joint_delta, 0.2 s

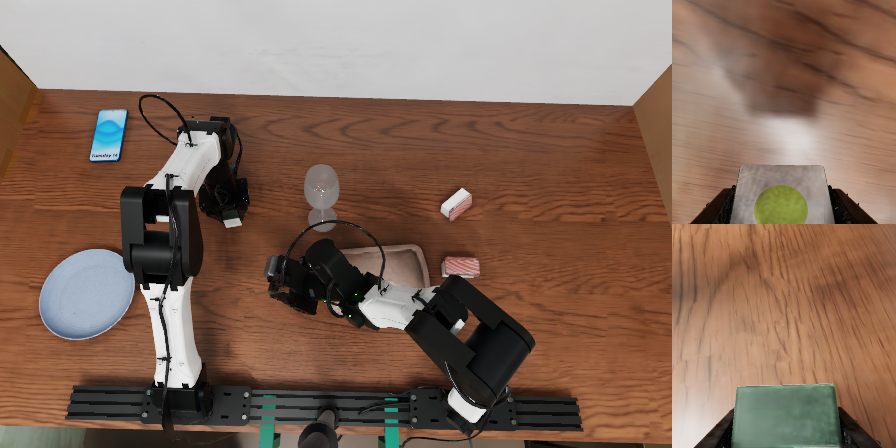R joints 48 104 41 25 -25 -19, 226 113 68, 15 80 -58, 98 -18 0, 36. L joints -2 132 104 -74 3 -14, 389 231 46, -22 -3 -98, 22 -98 -2, 36. Camera 1 0 919, 40 0 -92, 2 -100 1

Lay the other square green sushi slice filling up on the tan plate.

R500500500499499501490 L500471505495499500489
